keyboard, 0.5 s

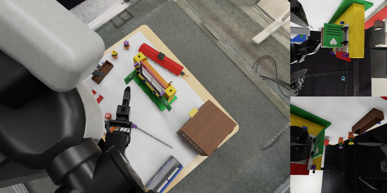R -78 994 293, 11 34 93, 4 -94 34, 0. L -187 973 364, 92 1 -38, 1 -100 0, 92. Camera 1142, 0 97 25, 100 0 0

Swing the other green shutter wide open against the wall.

R> a4 f10 w38
